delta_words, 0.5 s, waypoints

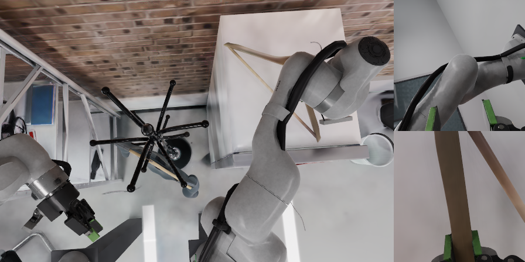R 358 851 241, 0 100 1, -97 1 -26, 21. L -288 800 -173, 58 31 -75, -19 95 24, 49. Camera 2419, 0 99 15, 100 0 0

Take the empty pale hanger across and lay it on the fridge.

R right 3 down 5 away 8 tipaway 1 cw 1 close 21 L right 0 tipaway 0 open 1
